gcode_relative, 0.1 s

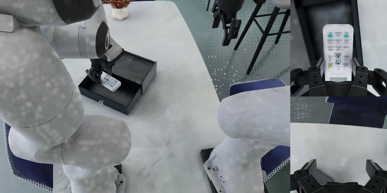R 326 -228 319, -1 -1 -100, -100 -3 1, 85. L 380 174 117, 0 0 -100, -70 71 0, 47. Camera -245 110 816, 58 -9 -81, -15 -99 0

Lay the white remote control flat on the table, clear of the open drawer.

T2 G91 G1 X-16.7 Y-14.9 Z1.3 A0.0 B0.0 C0.0 S7.2
